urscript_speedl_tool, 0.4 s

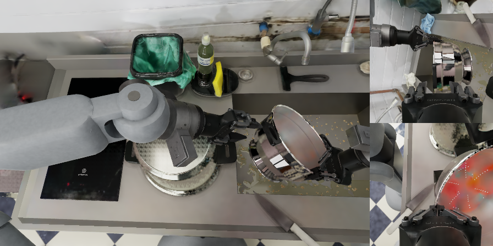R 285 673 123, -36 93 -10, 7 14 99, 3. L 122 543 210, 76 64 11, -60 76 -23, 50. Camera 858, -6 91 40, 100 7 0

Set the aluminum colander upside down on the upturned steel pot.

speedl(in_tool([0.000, 0.000, 0.000, 0.00, 0.00, 0.00]), a=5) # right
rq_move(255) # right
speedl(in_tool([-0.005, 0.000, 0.071, 0.03, 0.06, -0.01]), a=5) # left
rq_move(131) # left
